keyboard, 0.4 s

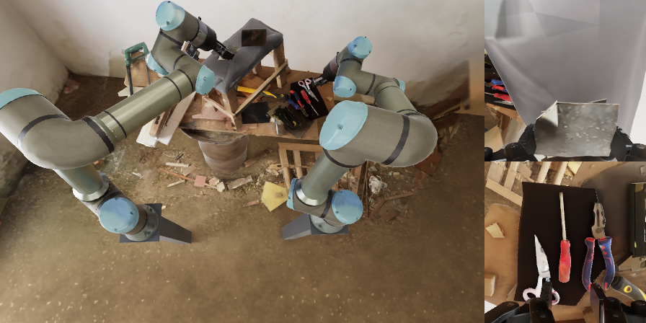R 359 932 743, -18 95 25, -89 -4 -46, 41. L -56 741 751, 47 79 40, -66 1 75, 73. Camera 1092, 1 93 36, 100 -1 0

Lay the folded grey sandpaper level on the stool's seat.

R> x1 L> f21 x40
